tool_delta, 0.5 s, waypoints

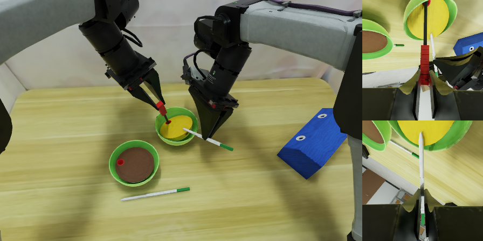R 77 434 288, -35 85 -40, 81 49 33, 5. L -35 387 332, 44 90 -6, 72 -31 62, 13. Camera 544, 4 81 59, 100 -5 0

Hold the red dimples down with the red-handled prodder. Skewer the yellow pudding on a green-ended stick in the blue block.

R481502495500499502495 L500501500500501500487
